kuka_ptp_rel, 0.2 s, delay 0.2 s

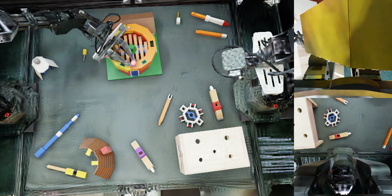R joints -2 -41 25 0 102 -1, 0 -322 282, 1 4 -100, 100 1 1, 39. L joints 41 25 20 -86 73 136, 121 10 128, -63 -73 -25, 75 -66 6, 15. Camera -191 -26 901, 23 -2 -97, -5 -100 0

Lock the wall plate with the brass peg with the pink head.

R: PTP_REL {A1 0.30, A2 -0.01, A3 0.00, A4 0.00, A5 -0.01, A6 0.02}
R: GRIP(39.5)
L: PTP_REL {A1 0.06, A2 -0.05, A3 -0.39, A4 -0.30, A5 0.13, A6 -0.10}
L: GRIP(28.4)
